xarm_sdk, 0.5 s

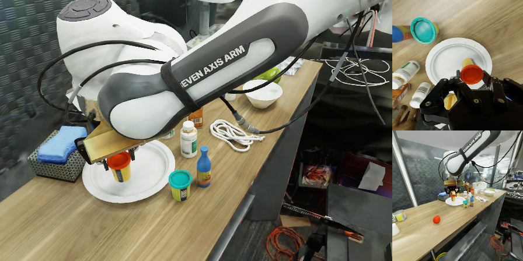R 687 97 85, 13 -13 -98, 61 79 -3, 51. Camera 357 454 531, 30 -72 -62, -92 -39 0
arm.set_servo_cartesian([686.7, 96.6, 84.8, -178.4, 10.7, 142.8])
arm.set_gripper_position(517)

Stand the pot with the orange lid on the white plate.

arm.set_servo_cartesian([702.5, 99.7, 83.3, -179.7, 10.2, 141.7])
arm.set_gripper_position(108)
